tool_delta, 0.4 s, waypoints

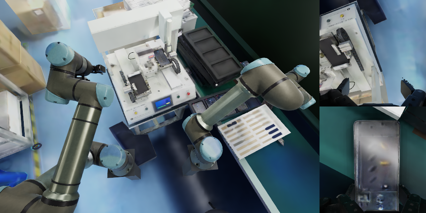R 818 1084 635, 0 100 0, -78 0 62, 75. L -336 671 540, -5 88 47, -100 -1 -9, 88. Camera 1097, 0 89 46, 100 0 0

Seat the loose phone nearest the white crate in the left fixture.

R475501455500500500460
